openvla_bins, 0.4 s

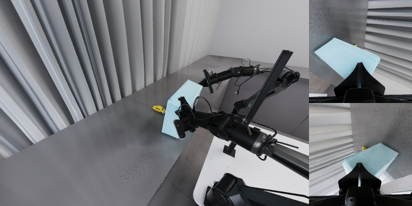R 285 -116 772, -88 31 36, 42 87 25, 0. L 110 44 540, -41 -11 90, -39 -88 -28, 0. Camera 533, 0 -83 -55

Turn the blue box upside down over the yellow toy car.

128 127 128 128 128 128 0 128 128 128 129 128 127 0
